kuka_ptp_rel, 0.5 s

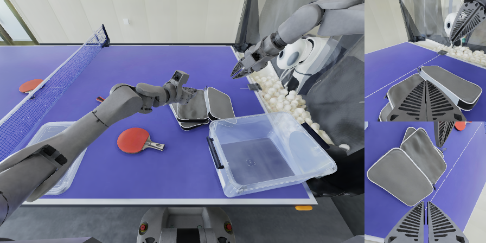R joints 54 -57 -114 -78 2 21 44, 705 -238 250, 45 32 -84, 62 57 54, 6. L joints 22 37 41 -112 -45 44 7, 656 -44 191, 69 -56 -45, -66 -75 -9, 0. Base. Head 0 48. Camera 50 25 650, 66 -1 -75, -1 -100 0

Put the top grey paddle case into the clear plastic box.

R: PTP_REL {A1 -13.76, A2 -6.54, A3 3.62, A4 -1.88, A5 8.21, A6 -15.65, A7 -6.45}
R: GRIP(10.0)
L: PTP_REL {A1 1.26, A2 -9.36, A3 0.76, A4 10.89, A5 3.85, A6 -3.83, A7 -0.64}
